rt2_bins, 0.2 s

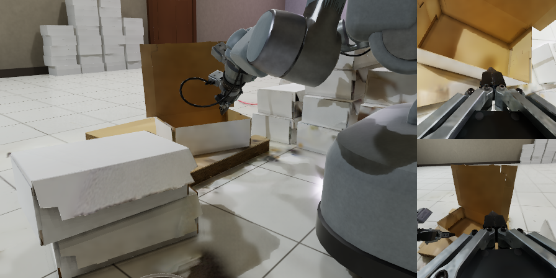R 412 -204 366, 94 16 -30, 17 -99 1, 0. L 476 -33 184, 57 -40 -72, -18 -91 36, 0. Camera -193 786 428, 63 -71 -30, -75 -66 0

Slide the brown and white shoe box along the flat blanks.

0 128 128 128 128 128 128 255 141 140 129 129 131 131 255
